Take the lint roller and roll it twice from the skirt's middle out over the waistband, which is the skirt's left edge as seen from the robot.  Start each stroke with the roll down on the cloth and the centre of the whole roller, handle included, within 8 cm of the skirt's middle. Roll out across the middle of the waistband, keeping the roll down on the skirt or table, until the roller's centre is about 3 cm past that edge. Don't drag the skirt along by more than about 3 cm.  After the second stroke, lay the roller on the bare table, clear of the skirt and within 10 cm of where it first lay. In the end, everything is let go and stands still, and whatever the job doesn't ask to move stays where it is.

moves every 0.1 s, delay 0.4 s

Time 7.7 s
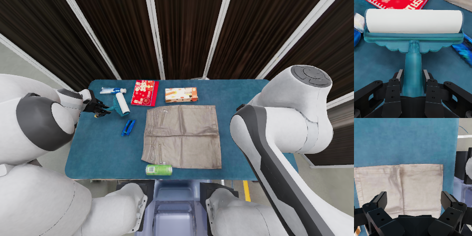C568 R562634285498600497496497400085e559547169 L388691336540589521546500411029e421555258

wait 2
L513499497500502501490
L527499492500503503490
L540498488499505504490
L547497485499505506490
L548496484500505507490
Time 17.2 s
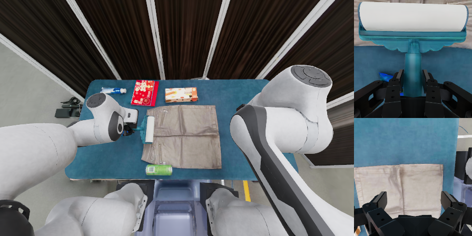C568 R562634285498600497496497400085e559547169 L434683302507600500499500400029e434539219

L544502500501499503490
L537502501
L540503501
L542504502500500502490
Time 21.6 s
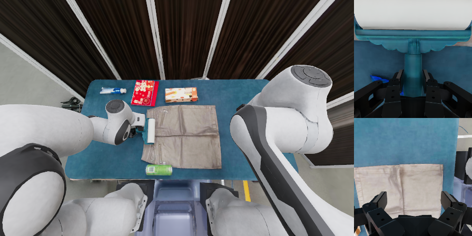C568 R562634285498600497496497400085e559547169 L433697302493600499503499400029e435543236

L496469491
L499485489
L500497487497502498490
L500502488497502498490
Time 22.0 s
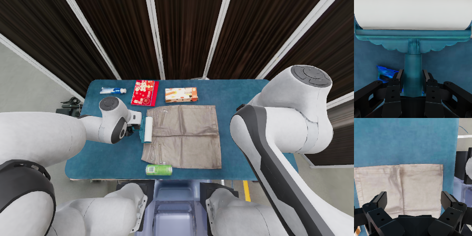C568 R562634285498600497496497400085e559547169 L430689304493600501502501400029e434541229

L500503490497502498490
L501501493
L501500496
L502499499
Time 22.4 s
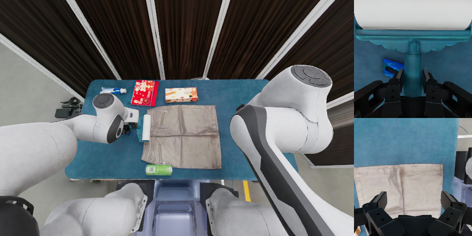C568 R562634285498600497496497400085e559547169 L429683303492600502501502400029e435540220

L502498500
L502498500
hold
hold
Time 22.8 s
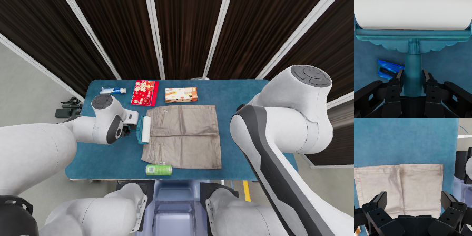C568 R562634285498600497496497400085e559547169 L428684301494600500500500400029e434540220

hold
hold
hold
L490503508500495499490
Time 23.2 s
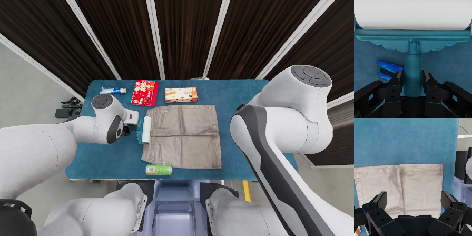C568 R562634285498600497496497400085e559547169 L429683301494600500500500400029e434539219

L480505516501490498490
L469507524501486497490
L461510532502484496490
L462513533501485497490
L460516536501485497490
L460518538501484497490
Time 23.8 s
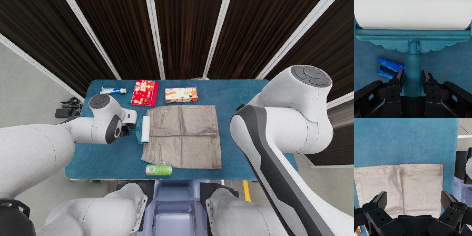C568 R562634285498600497496497400085e559547169 L427683302495600500505500400029e434540220

L463517536502486497490
L460518537502485497490
L458518538502485497490
L461517535502486498490
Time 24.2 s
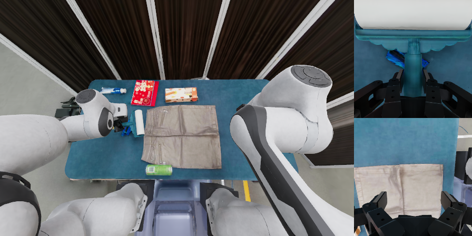C568 R562634285498600497496497400085e559547169 L417684308500600501522501402029e432541226

L459518536502485498490
L458519536501484497490
L461518534501486498490
L461523533501487497490
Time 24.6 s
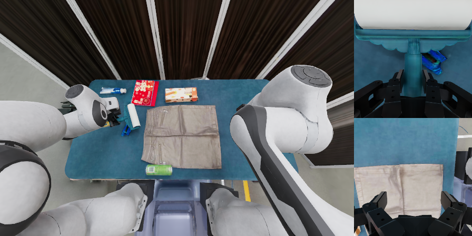C568 R562634285498600497496497400085e559547169 L407686316505600503537501407029e429543235

L464526530500488497490
L468527527500489497490
L475525523499491498490
L483526518499494498490
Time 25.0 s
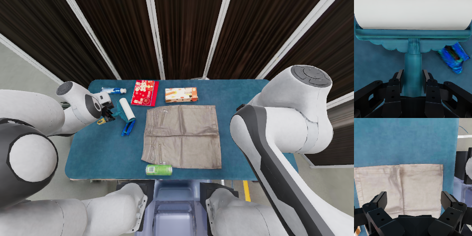C568 R562634285498600497496497400085e559547169 L397688324507600506552502414029e426546243

L489526514499496499490
L493526511
L494524510
L494522510
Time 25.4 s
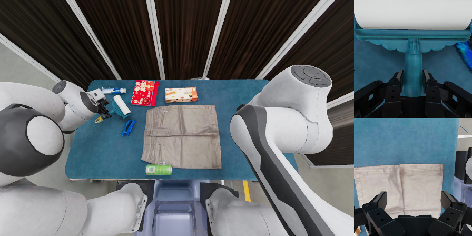C568 R562634285498600497496497400085e559547169 L389692329509599508561501421029e423550250

L493521510
L492521510501499500490
L492521510
L492519509
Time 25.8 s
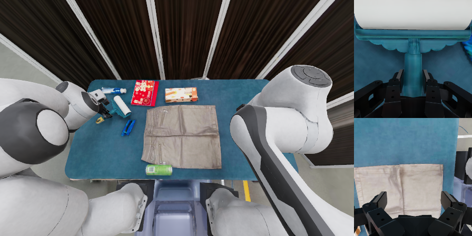C568 R562634285498600497496497400085e559547169 L388696330510599507563499422029e422553254

L492517509
L493514509
L494512509
L494511509
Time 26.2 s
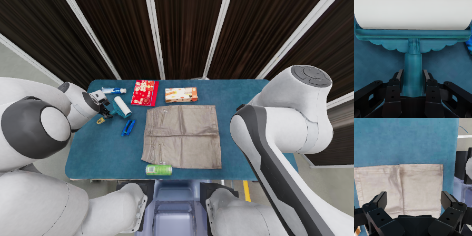C568 R562634285498600497496497400085e559547169 L388699330511599507563498422029e421554256

L494511508
L495511507
L496509504
L498505503
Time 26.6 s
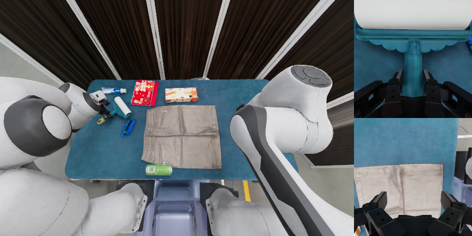C568 R562634285498600497496497400085e559547169 L387700331511599507563498423029e420555257

L499501502
hold
hold
hold
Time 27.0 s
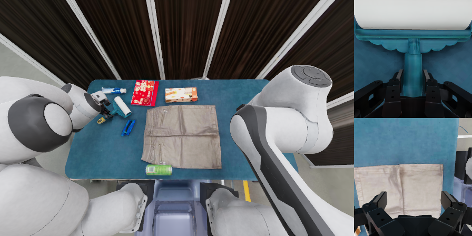C568 R562634285498600497496497400085e559547169 L386703332510599508563500423029e419557259

hold
hold
hold
hold
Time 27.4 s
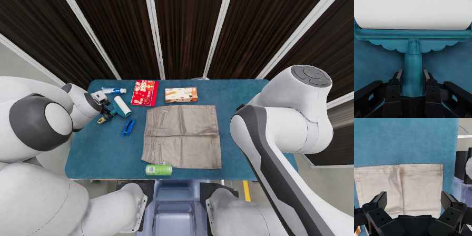C568 R562634285498600497496497400085e559547169 L386703333510599508563500423029e419557260

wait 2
L501499499500499500526
L501499499500499500526
L501499499500499500526
L501500498500500500518
L501500498499500500509
L501500498
L501500498
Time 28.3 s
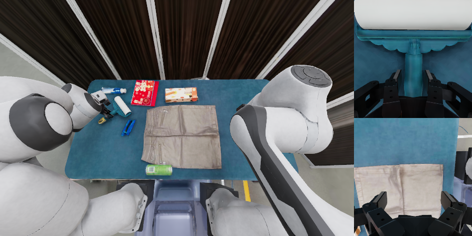C568 R562634285498600497496497400085e559547169 L385703333510599508563500423042e419557260

L501500498
L501500498
L501500498
L501500498
L501500498
L498483495
L494467492
L491448489
L489435486
L490428484
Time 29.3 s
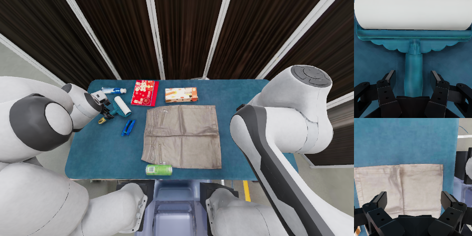C568 R562634285498600497496497400085e559547169 L385703333509599508564500423055e419557259

L491427482
L496448485
L500470488
L503489491
